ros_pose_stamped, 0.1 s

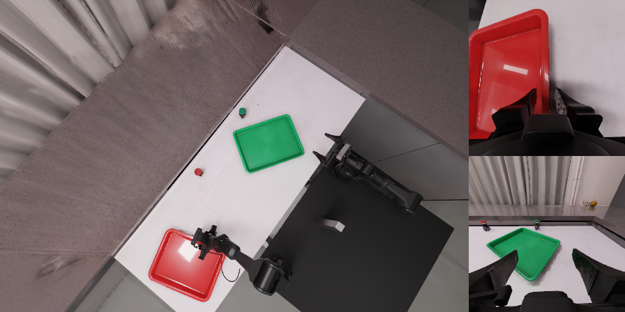R 182 -291 165, 98 -1 -19, -1 -100 -1, 100. L 362 412 37, 34 38 -86, 24 -92 -31, 34. Camera 347 167 1273, 11 -15 -98, -80 -60 0
right_pose: {position: {x: 0.1818, y: -0.2909, z: 0.1648}, orientation: {x: 0.772, y: -0.006, z: 0.635, w: 0.000}}
right_gripper: {position: 0.0998}
left_pose: {position: {x: 0.3621, y: 0.4117, z: 0.0374}, orientation: {x: -0.960, y: -0.089, z: -0.195, w: 0.179}}
left_gripper: {position: 0.0343}

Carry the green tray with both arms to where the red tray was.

left_pose: {position: {x: 0.3507, y: 0.3971, z: 0.0678}, orientation: {x: -0.960, y: -0.092, z: -0.196, w: 0.176}}
left_gripper: {position: 0.0349}
